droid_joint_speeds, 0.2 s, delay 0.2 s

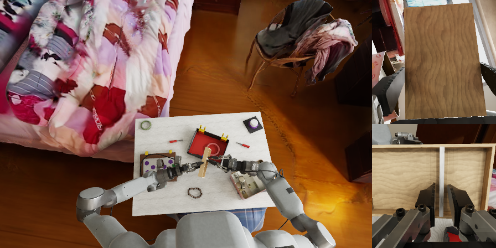R joints -59 43 6 89 36 28 -53, 423 -78 208, 30 95 -1, 92 -29 26, 18. L joints 11 -50 75 -79 -127 11 62, 400 -59 207, 13 -96 25, -19 22 96, 84. Camera 49 49 1391, 44 -2 -90, -6 -100 -1

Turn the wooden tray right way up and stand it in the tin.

[-0.01, -0.02, 0.00, 0.03, -0.01, -0.04, 0.03, 1.00, 0.00, 0.00, 0.00, 0.01, 0.00, 0.00, 0.00, 0.57]
